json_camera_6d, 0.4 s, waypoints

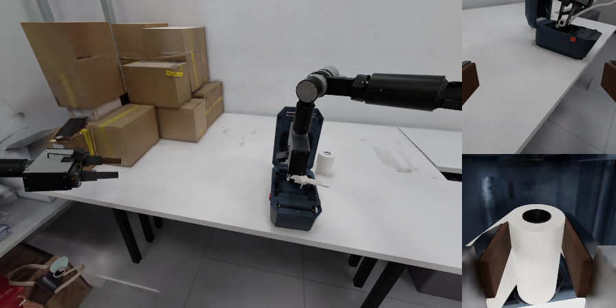R 193 73 702, 4 76 65, 19 -65 74, 27. L -311 36 587, 92 2 39, 35 40 -85, 74. Base. Camera 534, 0 -85 -52
{"right": {"position": [0.193, 0.073, 0.702], "rotation": [-0.981, -0.089, 0.169, 0.186, -0.648, 0.738], "gripper": 0.027}, "left": {"position": [-0.311, 0.036, 0.587], "rotation": [0.169, -0.916, -0.364, 0.347, 0.401, -0.848], "gripper": 0.074}, "base": [0.000, 0.000, 0.000]}

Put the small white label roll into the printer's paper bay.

{"right": {"position": [0.194, 0.087, 0.711], "rotation": [-0.982, -0.073, 0.177, 0.181, -0.652, 0.737], "gripper": 0.016}, "left": {"position": [-0.311, 0.036, 0.587], "rotation": [0.168, -0.916, -0.363, 0.347, 0.400, -0.848], "gripper": 0.074}, "base": [0.000, 0.000, 0.000]}
